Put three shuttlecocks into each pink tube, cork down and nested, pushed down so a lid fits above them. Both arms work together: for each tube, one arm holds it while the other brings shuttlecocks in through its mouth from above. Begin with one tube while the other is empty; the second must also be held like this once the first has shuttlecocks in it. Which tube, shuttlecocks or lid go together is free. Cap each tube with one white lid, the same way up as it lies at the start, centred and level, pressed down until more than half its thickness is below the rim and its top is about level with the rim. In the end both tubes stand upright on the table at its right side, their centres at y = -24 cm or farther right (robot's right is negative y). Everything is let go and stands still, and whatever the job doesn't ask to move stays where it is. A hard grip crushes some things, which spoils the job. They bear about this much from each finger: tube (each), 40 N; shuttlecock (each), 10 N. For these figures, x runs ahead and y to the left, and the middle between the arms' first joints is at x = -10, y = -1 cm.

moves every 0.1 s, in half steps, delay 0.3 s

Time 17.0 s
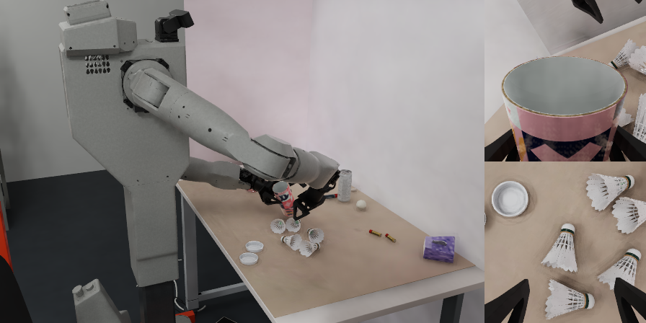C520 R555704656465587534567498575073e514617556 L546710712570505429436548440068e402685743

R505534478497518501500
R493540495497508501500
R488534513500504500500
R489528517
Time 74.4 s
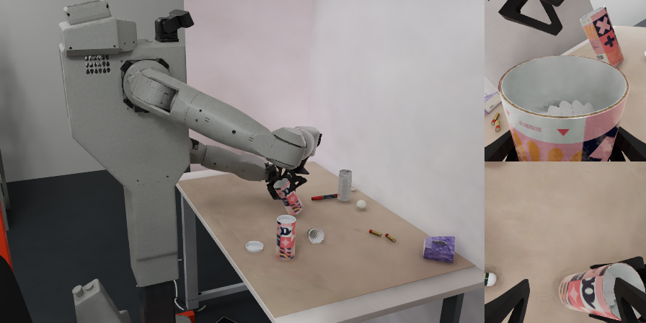C520 R545693697466593515452469582073e529621588 L548710717525505403415548480068e432675754

R549502449520486467500
R540514445520482472500
R529528440518480477500e472484437
R526534435515474480500e479474446
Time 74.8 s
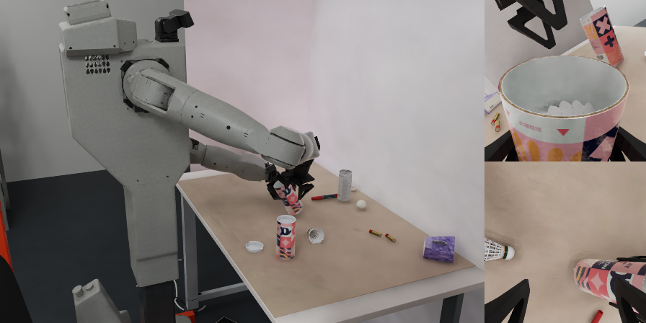C520 R554695688485595526436471571073e526617575 L548710717525505403415548480068e432675754

R540518439515470480500
R553502450517468485500
R552510448513466488500
R547520443508464490500
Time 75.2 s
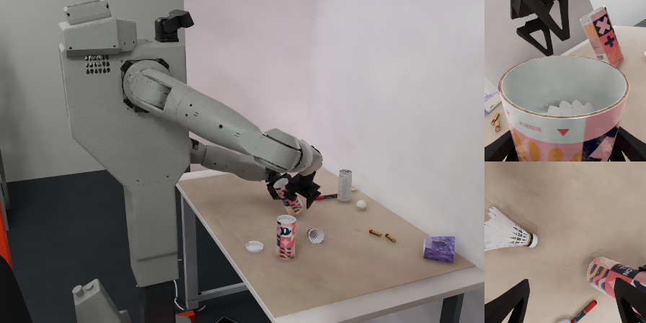C520 R558701679492593536420472553073e522615566 L548710717525505403415548480068e432675754

R545516447507464494500
R545512453509464495500
R549506459509464493500e500506504
R547508459509464493500e501510507
